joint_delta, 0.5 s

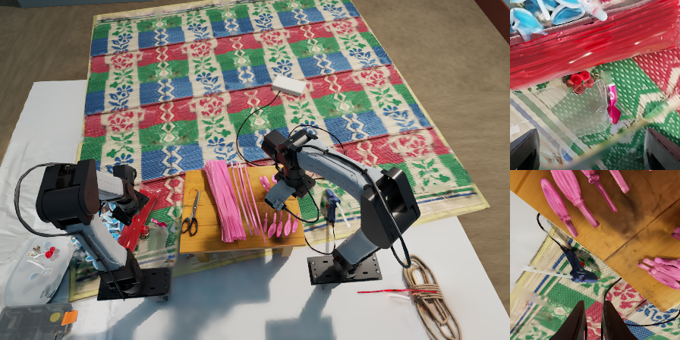R joints 36 88 67 -72 6 -97, 211 -180 381, 2 -11 -99, 73 68 -7, 13. L joints 8 107 35 -9 -12 -49, 263 381 195, 14 22 -97, 85 -53 0, 68. Camera -174 -44 1186, 51 -2 -86, -7 -100 -1

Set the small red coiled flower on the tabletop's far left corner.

R423453509467456545499 L497685507652481392499
